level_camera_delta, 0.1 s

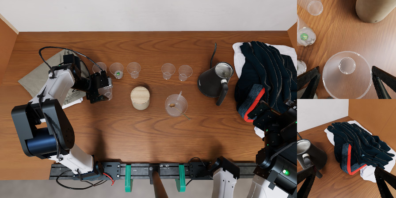R 419 516 139, 50 50 70, 81 0 -58, 95. L -204 714 293, 47 87 13, 23 2 -97, 84. Camera 786, 0 94 33, 100 0 0

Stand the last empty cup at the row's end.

R500500500500500500501 L501504499497498499494
